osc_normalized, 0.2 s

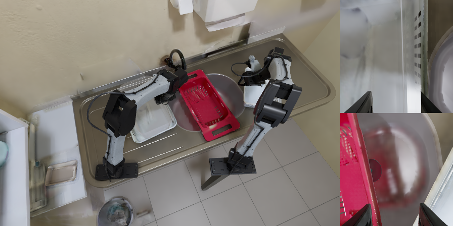R 392 -379 122, 32 33 -89, 17 -94 -29, 45. L 334 56 98, 31 28 -91, 36 -92 -16, 39. Camera -176 10 904, 47 0 -88, -4 -100 -2

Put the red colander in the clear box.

[0.024, 0.257, -0.192, 0.029, 0.003, 0.156, 0.07, 0.000, -0.009, 0.109, 0.006, 0.005, 0.003, 0.19]
